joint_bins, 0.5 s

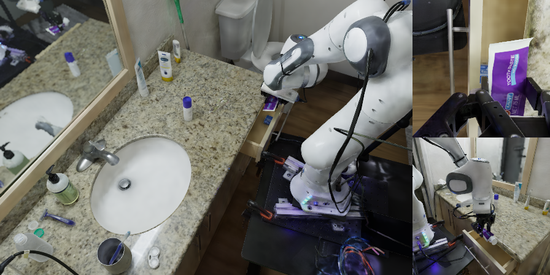R joints -41 -10 -16 -163 5 159 35, 222 -309 38, 10 -1 -99, 99 -12 10, 48. Camera 213 603 1000, 19 -55 -81, -95 -32 0

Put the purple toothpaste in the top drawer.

139 152 123 128 158 150 105 25
